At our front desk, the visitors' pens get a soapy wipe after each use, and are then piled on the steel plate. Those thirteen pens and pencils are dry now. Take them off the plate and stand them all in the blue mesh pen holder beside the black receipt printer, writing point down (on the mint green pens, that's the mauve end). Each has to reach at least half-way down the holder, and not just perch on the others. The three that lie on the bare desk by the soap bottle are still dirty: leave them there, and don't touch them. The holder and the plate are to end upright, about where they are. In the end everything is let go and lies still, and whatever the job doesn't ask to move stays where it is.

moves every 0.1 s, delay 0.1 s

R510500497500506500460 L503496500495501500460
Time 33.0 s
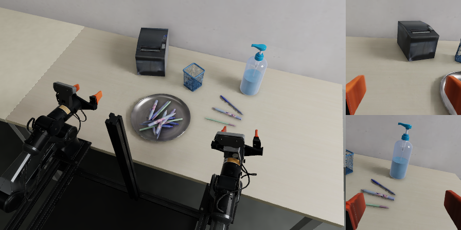C553 R558702387533512594593476471100 L419707438540521589592493461100

R519499495500512501460 L506493499491502500460
R540498484500525502460 L516485502481504500460
R556497475500535502465 L525478504473506499464
R563496462501542502478 L535477510467506500477
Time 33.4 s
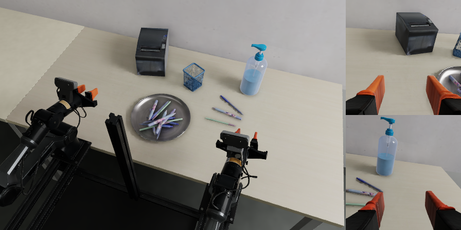C553 R567703383549514586586477455045 L421705439541534585591489460045

R563494453502544502492 L542481514465506502492
R557494443502544502500 L549491518465504504500
R551494437502544502500 L552498521465502507500
R541494430502543502500 L556509522466500510500
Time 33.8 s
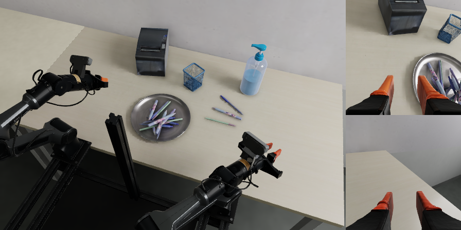C553 R585703370581517555558480421031 L433699442545561565589477460030

R533494426502543501500 L559517521467500512500
R521495422502542501500 L561528516469499513500
R513496420502542501500 L560536513471499514500
R502497422504540502500 L558544506474498515500
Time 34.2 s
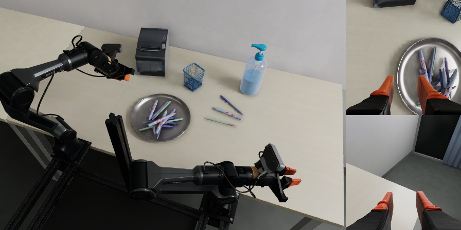C553 R597705341598522502505484401031 L455706451532589532593477470030

R495498424505539503500 L555548502476497516500
R497500455507523503500 L549552496479497516500
R502501485508509503500 L544554492481497516500
R509499529508487502500 L532544491485498513500
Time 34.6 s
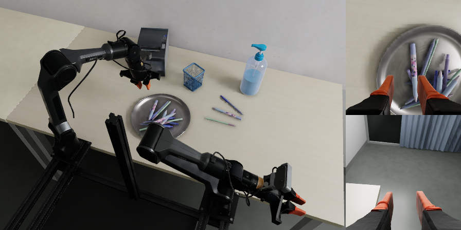C553 R596707321590528467469488406031 L473723453514599508597488477030

R512498557506473502500 L523532491489498510500
R506498575505464502500 L512516493494498505500
R499495580503461501500 L506505495497499502500
R488494579503460501500 L503500496
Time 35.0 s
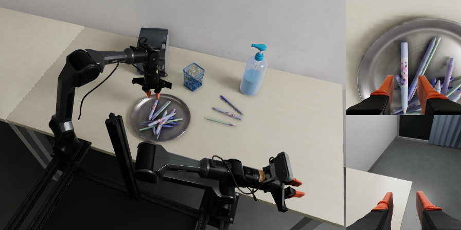C553 R598708339594533498500494400031 L479734452504600498598496479030

R479493578502460500500 L502499497
R468493574502459500500 L502499497
R461493571501459500500 L502499497
R451494564500458499500 L502500497
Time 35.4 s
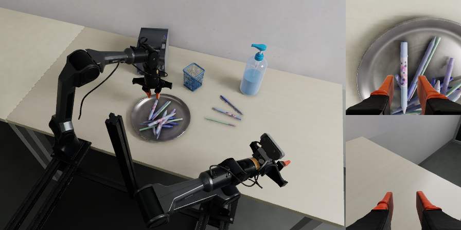C553 R590708365584534543547497412031 L480734452504600497598496479030

R444494558500457499500 L501500498
R436494549500457499500
R431494542500457499500
R425494531500456499500
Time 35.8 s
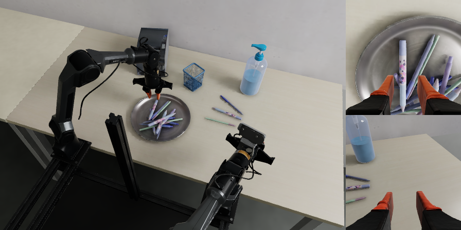C553 R574708383557535575580497441031 L480734451504600497598496480030

R422495523500456498500
R419495511500455498500
R418495501500455498500
R421496489500456499500
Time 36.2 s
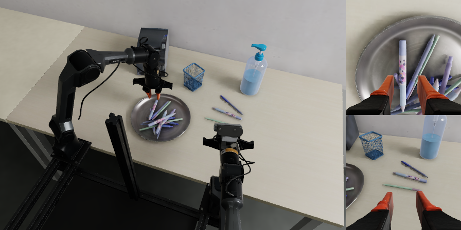C553 R544708392505536593600496496031 L480734451504600497598496480030

R425496481501457499500
R443496480501466499500
R459495482501475499500
R479495490501486500500
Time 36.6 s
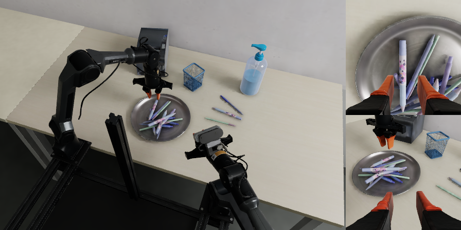C553 R523708387466537586592495538031 L480734451504600497598496480030

R490494496501494500500
R497494499
R499493500
R499494500
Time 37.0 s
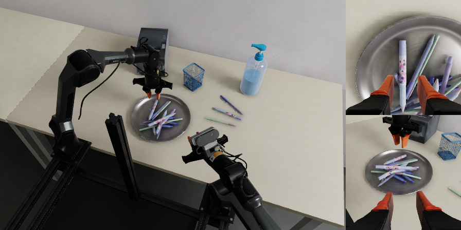C553 R518709384457538582587495548030 L480734451504600497598496480030

R499493501
R499495501
R499497500
hold
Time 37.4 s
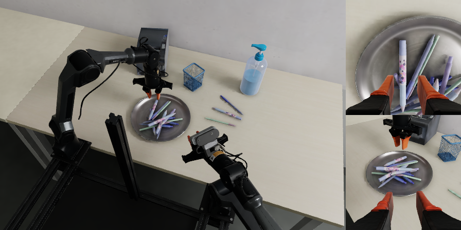C553 R518708384457537582587495548030 L480734451504600497598496480030

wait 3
L502513507498500502492
L504525515497500503492
L503534514496500504500
L499537512496500504500
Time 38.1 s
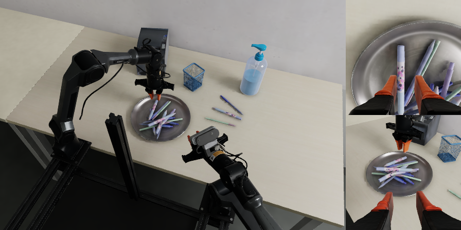C553 R518707384457537582587495549030 L481739453501600494598498480023

L498532508
L500526506
L501520504
L500519502
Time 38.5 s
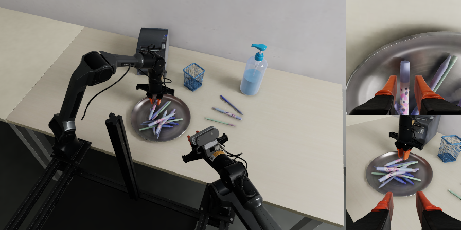C553 R518707384457537582587495549030 L481748454497600491598501480023

L498514501
L498508501
L498504500
L498503500
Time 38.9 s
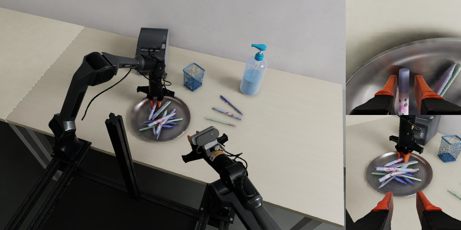C553 R518707384456537582587495549030 L481752455498600491598500481023

L498503500500500500477
L498503500500500500477
L498503501500500500489
L498502501500500500490
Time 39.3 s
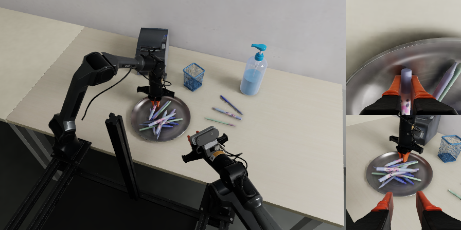C553 R518707384456537582587495549030 L481752455498600491598500480011

L498502500500500500490
L499493501
L499484501500500499490
L499473501501500498490
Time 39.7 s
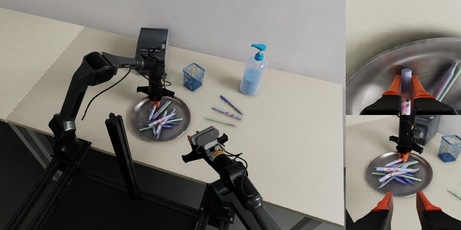C553 R518707384456537582587495549030 L481752455499600491598500480011

L500463502503500497490
L500454501504500495490
L500450502505500494490
L500463502504500496490
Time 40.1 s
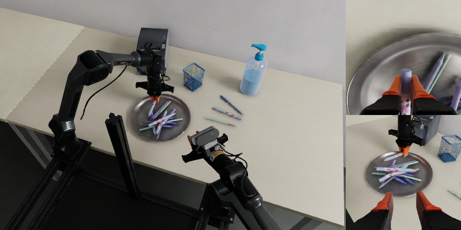C553 R518707384456537582587495549030 L481743456503600494598496480011

L499478500
L499489500
L499491500
L499491500
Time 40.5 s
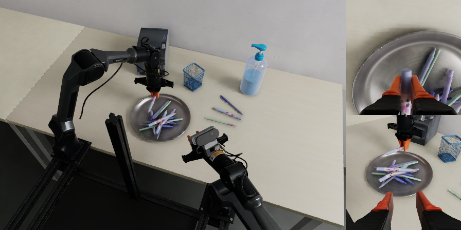C553 R518707384456537582587495549030 L481738456506600496598494480011

L499491500
L500492500
L501494501
L502496501
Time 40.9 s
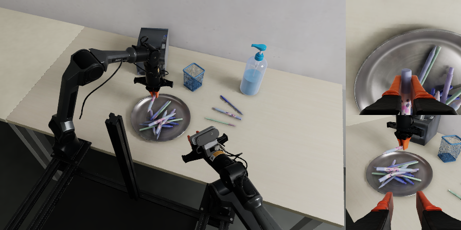C553 R518707384456537582587495549030 L481737455505600496598494480011

L502497501
hold
hold
hold
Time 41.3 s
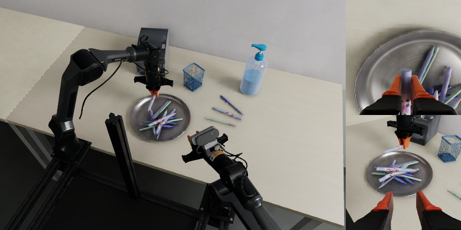C553 R518707384456537582587495549030 L481736456506600497598494480011

hold
L506496506503501497490
L512492512505503494490
L527482527513505487490
L540474540519508482490
L548467550525509477490
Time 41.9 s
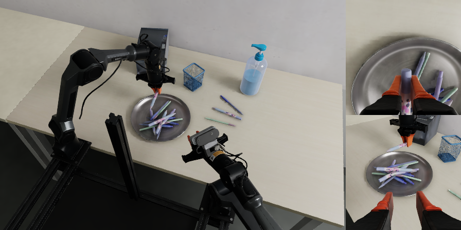C553 R518707384456537582587495549030 L486732460512599503597489477011

L551463554528510476490
L549460554531510476490
L549457554533509476490
L547455553535509476490
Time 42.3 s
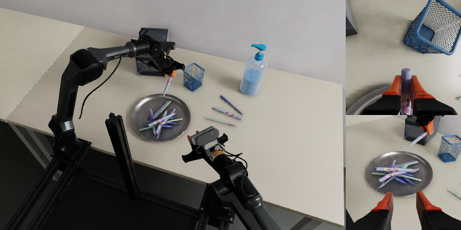C553 R518707384456537582587495549030 L502721476539588529588473461011

L545452552536508476490
L540453547538508477490
L536453543539507477490
L529458535538506478490
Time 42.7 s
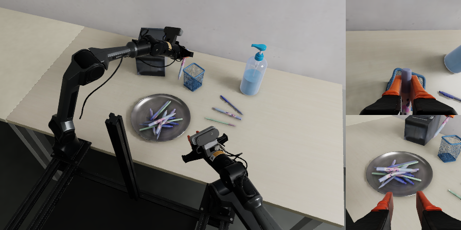C553 R518707384456537582587495549030 L517705491563557553576470442011

L522466527537504480490
L513481518533503483490
L507492512530502484490
L501501506522501488490
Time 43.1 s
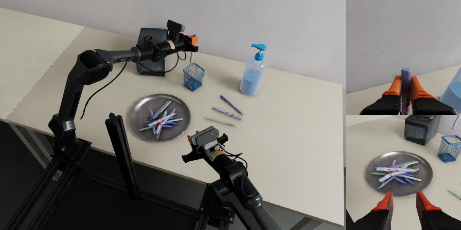C553 R518707384456537582587495549030 L525693499575517564566481427011

L498506503516500491490
L497506502510500496490
L497505502505499498490
L497506502
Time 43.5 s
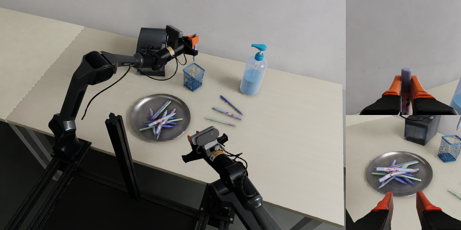C553 R518707384456537582587495549030 L525693500577499564563487424011

L497507503
L497507503
L497507503
L498507502
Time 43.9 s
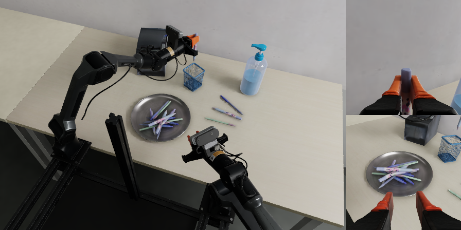C553 R518707384456537582587495549030 L525692500577498564563488423011

L498505502
L499502502
hold
hold
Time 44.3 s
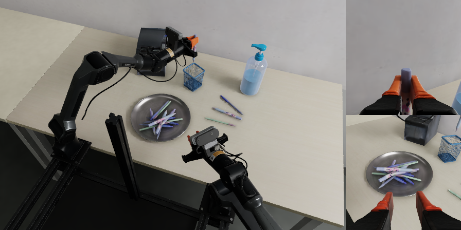C553 R518707384456537582587495549030 L525694500577498564564488424011

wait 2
L501513498501501500509
L501527496
L501536494501502499500
L501540492
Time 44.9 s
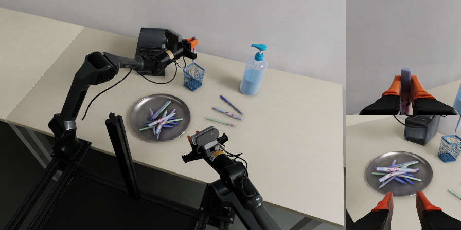C553 R518707384456537582587495549030 L525699500576497564564488424011

L502535491
L503530490
L504524491
L504522491500502500500
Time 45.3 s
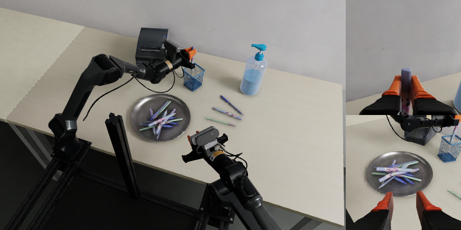C553 R518707384456537582587495549030 L524711499577497564563488424011

L504520492
L503518492
L503512493
L503506494
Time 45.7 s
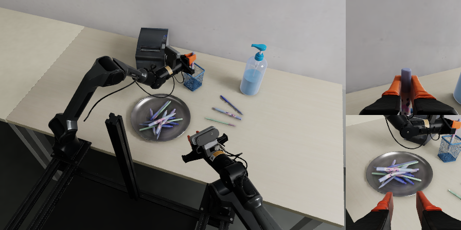C553 R518707384456537582587495549030 L524717498577497564563488423011

L503502495
L502501496
L503501496
L502501496
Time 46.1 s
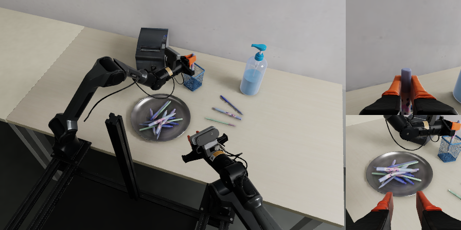C553 R518707384456537582587495549030 L524718497577497563563488423011

L501501497
hold
hold
hold
